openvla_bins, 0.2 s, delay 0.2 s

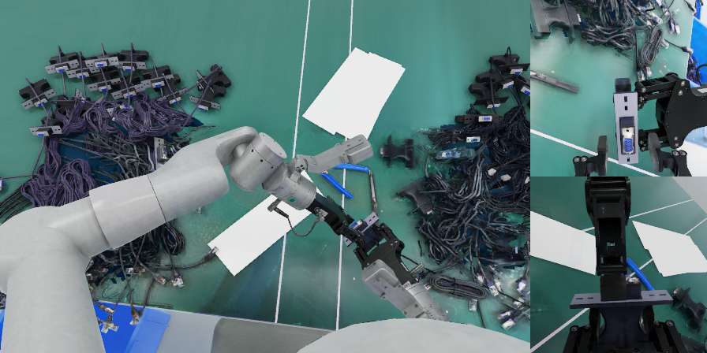R 206 118 791, -37 -65 66, 66 -69 -31, 40. L 169 98 773, 72 47 52, 22 56 -80, 40. Camera 879, 0 -40 -92

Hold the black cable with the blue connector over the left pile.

128 123 118 119 122 119 0 94 104 117 147 109 107 255
